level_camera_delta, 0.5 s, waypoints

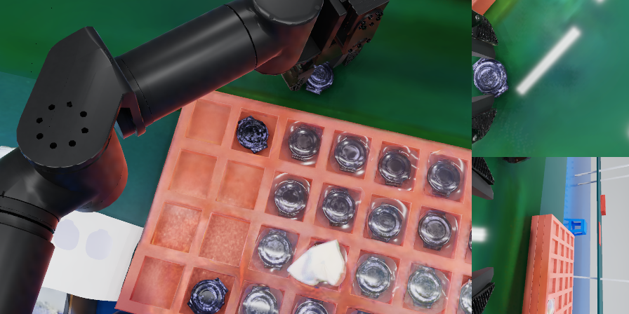R 396 657 187, -6 29 96, 100 3 5, 82. L 127 797 340, 1 100 1, 88 -1 48, 47. Camera 813, 0 97 25, 100 0 0

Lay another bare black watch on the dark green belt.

L502499500499500501515
